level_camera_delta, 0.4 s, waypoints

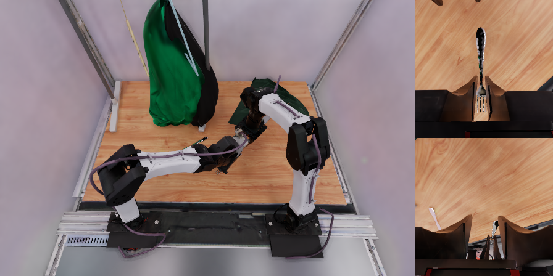R 152 777 447, -4 100 -2, 72 1 -69, 50. L 77 784 338, 48 78 41, 66 -1 -75, 15. Camera 859, -1 86 51, 100 1 0

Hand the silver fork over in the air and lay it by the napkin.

R485499487497501500499 L485472522504494498485
